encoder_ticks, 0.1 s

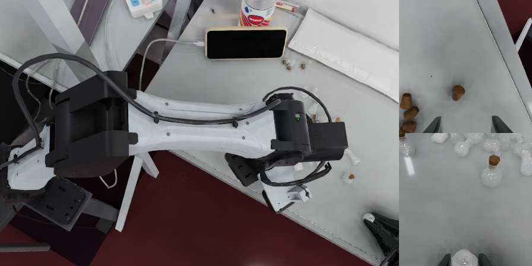R joints -31 111 41 -41 -62 -112, 251 -285 17, 31 84 -44, 94 -35 -1, 16. L joints -57 128 104 -70 -3 60, 234 -31 44, 1 9 -100, -89 46 3, 29. Camera 58 -22 795, 23 13 -96, 49 -87 0
1700,3307,2519,1584,1341,775,16,1401,3505,3230,1253,2011,2734,29

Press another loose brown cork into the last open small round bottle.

1700,3307,2519,1584,1341,775,11,1394,3497,3225,1277,1993,2928,30
